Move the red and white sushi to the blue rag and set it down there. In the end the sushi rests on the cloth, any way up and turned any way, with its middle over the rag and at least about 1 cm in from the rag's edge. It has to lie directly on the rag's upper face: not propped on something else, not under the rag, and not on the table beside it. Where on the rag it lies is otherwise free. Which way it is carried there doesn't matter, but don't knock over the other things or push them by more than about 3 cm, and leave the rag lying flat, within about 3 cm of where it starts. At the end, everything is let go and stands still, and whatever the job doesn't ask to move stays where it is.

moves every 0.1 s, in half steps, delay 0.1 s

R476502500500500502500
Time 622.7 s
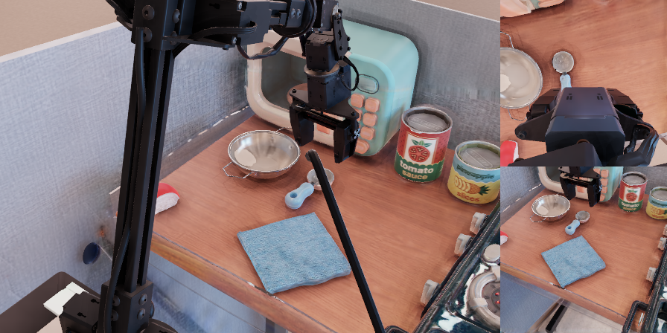C537 R523611407510599495433511573052

R450500505504500501500
R409504504505502505500
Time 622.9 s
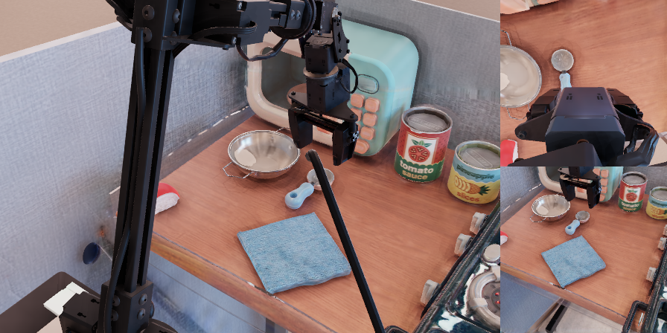C537 R522612405509599493434511574052

R378500510509502506500
R362498513510500508500
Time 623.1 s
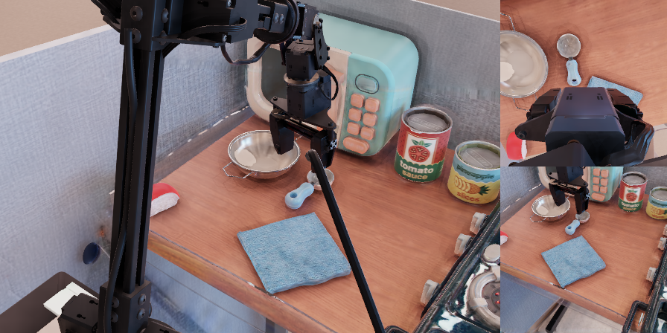C537 R510613405505600494437508577052

R362500511512498508500
R364502511512498508500
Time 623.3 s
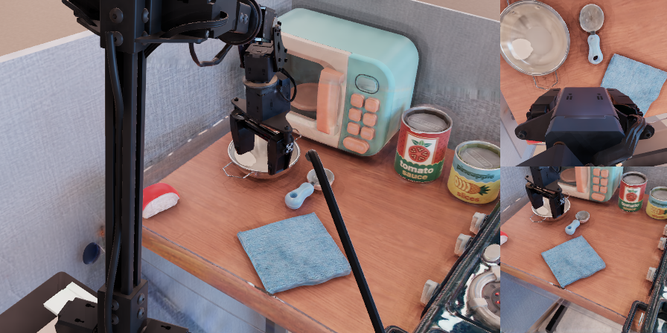C537 R498614406502600496438504578052

R365506508510500510500
R392520508510498508500
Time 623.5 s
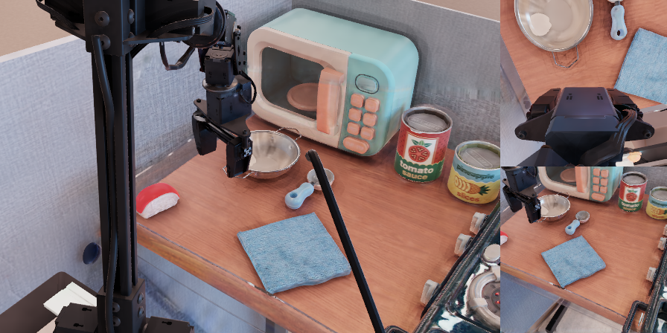C537 R486615406498600498440500580052

R414532506507496507500
R448532505505498503500
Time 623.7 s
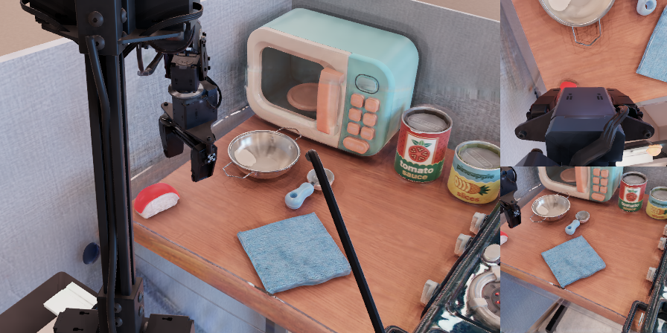C537 R479618407496600502440496580052

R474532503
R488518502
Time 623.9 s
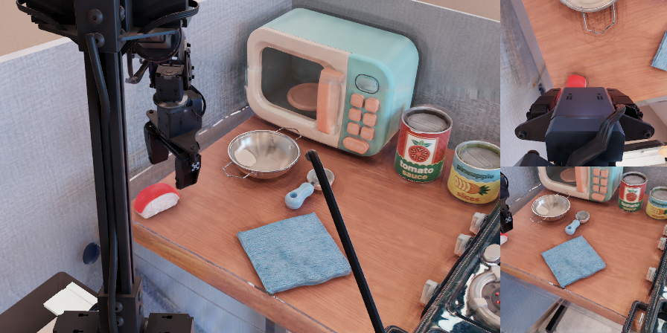C537 R476620407495600502439496579052

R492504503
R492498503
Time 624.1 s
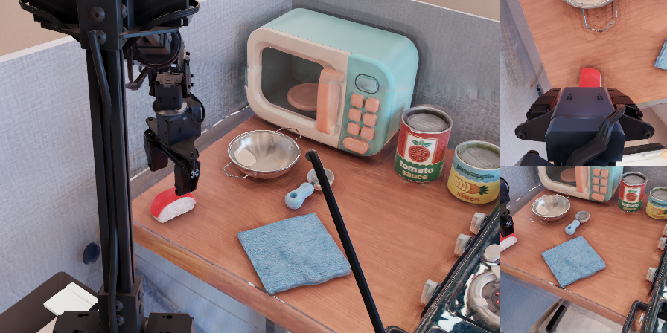C537 R476622407495600501439496579052

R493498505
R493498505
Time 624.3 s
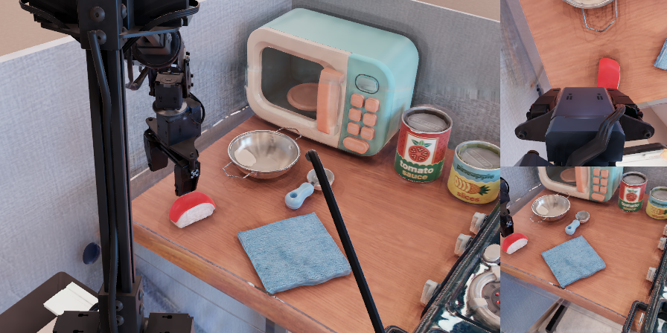C537 R476622407495600501439496579052

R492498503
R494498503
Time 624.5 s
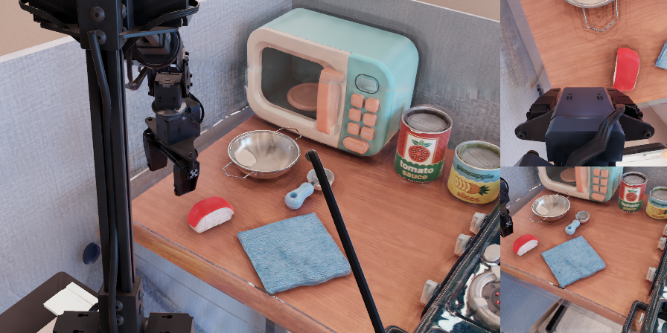C537 R476622407495600501439496579052

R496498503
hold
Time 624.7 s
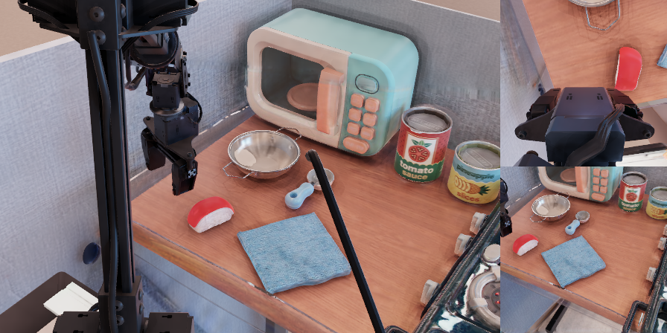C537 R475622407495600502439496579052

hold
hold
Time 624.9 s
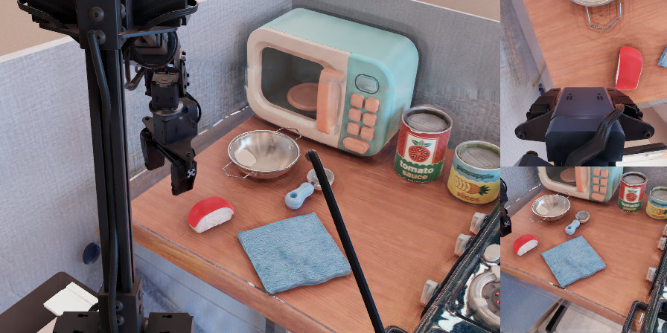C537 R475622407495600502439496579052

hold
R521496490500502500500
R539494479498504498500
R555500470495508495500
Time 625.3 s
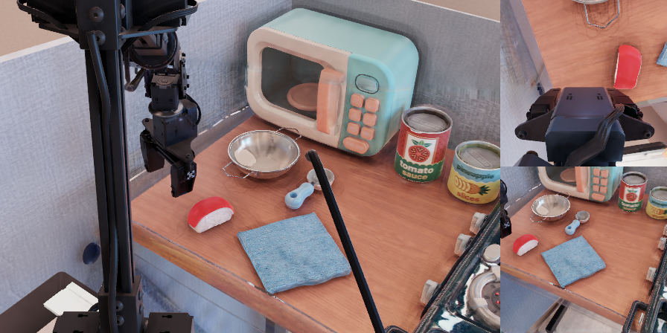C537 R476622405495600501439496579052

R567506467493510495500
R556524472493508495500
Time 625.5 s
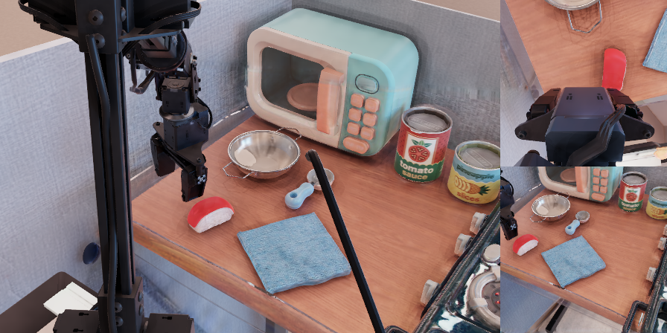C537 R482623402497600499441499581052

R541536478495508497500
R522540488496504499500
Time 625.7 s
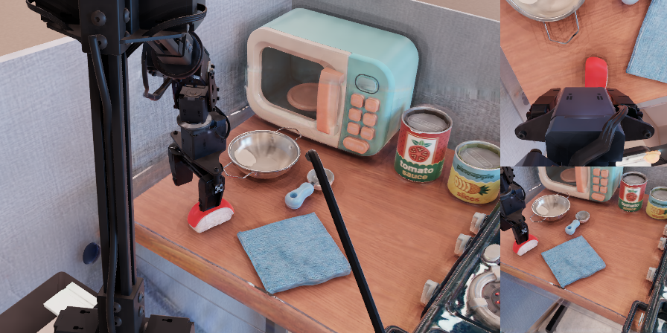C537 R485624401498600499443500582052

R513540492
R507532495498498498490
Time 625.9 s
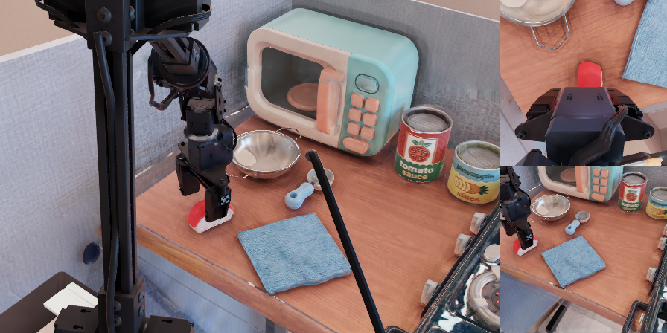C537 R486628400498600498445500583052

R507524495498498498490
R506514497498498500460
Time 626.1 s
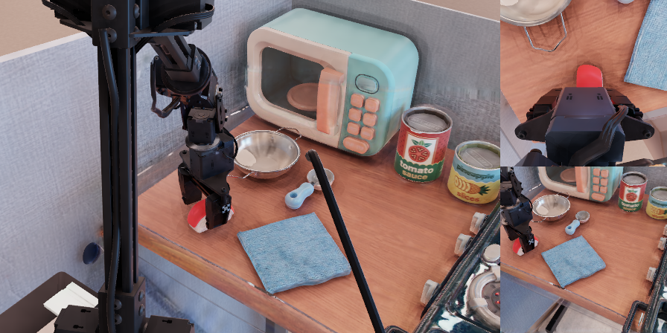C537 R486631400499600498445501583043

R504508497498498500460
R504502497498500500471
